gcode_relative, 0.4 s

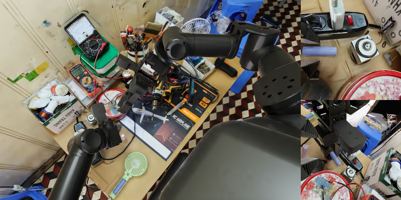R 407 -104 178, 18 76 -62, 57 -59 -57, 37. L 444 36 19, 37 15 -92, -43 -85 -31, 32. Camera 160 28 856, 24 -31 -92, -80 -60 0

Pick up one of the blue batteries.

T1 G91 G1 X0.0 Y0.0 Z0.0 A0.0 B0.0 C0.0 S38.3
T2 G91 G1 X0.1 Y-0.1 Z-1.3 A0.0 B-0.1 C-0.3 S0.0
